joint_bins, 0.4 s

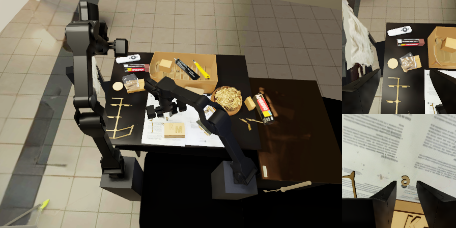R joints 51 134 113 -72 0 35, 275 67 26, -4 -4 -100, 28 -96 2, 26. L joints 5 102 131 -86 1 2, 392 303 334, 55 2 -84, 3 -100 0, 67. Camera -180 35 934, 46 1 -89, 4 -100 1

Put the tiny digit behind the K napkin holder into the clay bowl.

128 129 120 137 128 128 79 128 128 128 128 128 128 198
